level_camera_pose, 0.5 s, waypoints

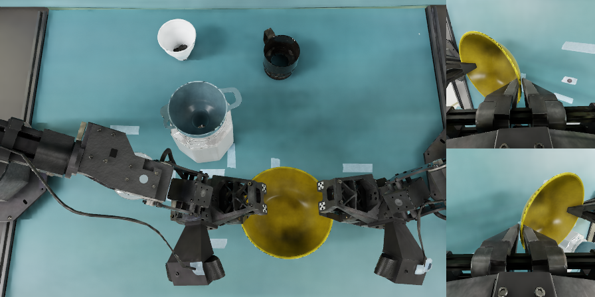R 140 658 80, -55 83 -7, -84 -54 8, 3. L 6 654 78, 52 85 -8, -85 52 -5, 2. Camera 779, -4 96 28, 100 4 0
R535665270445583493416446508003 L501663269552585492415552495002

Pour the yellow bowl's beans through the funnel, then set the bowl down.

R536679269446584498416446501000 L502679268553585498415553501000
